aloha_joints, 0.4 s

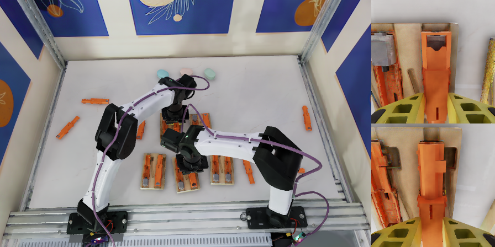R joints 60 105 72 -57 1 53, 165 -21 45, 1 1 -100, 13 -99 -1, 18. L joints -37 131 111 -65 -3 -38, 374 33 40, 9 0 -100, 3 -100 1, 18. Camera -178 -4 954, 51 0 -86, -3 -100 -2
[-0.647, 2.287, 1.930, -1.132, -0.047, -0.655, 0.19, 1.053, 1.834, 1.263, -0.988, 0.010, 0.931, 0.19]

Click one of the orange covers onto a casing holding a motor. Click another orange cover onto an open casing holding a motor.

[-0.649, 2.322, 1.935, -1.137, -0.051, -0.657, 0.05, 1.052, 1.886, 1.267, -0.988, 0.012, 0.930, 0.03]
